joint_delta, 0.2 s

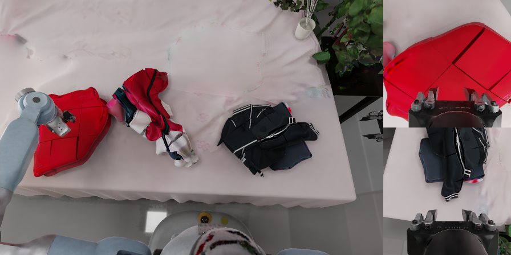R joints -59 -39 23 85 38 24 -69, 439 -507 340, 25 7 -96, 93 27 27, 49. L joints 86 22 -47 -84 6 -35 63, 464 578 172, 17 17 -97, -73 68 -1, 50. Camera 122 59 1127, 35 1 -94, 4 -100 0

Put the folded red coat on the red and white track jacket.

R500500500500500500500502 L511505498507502498492500
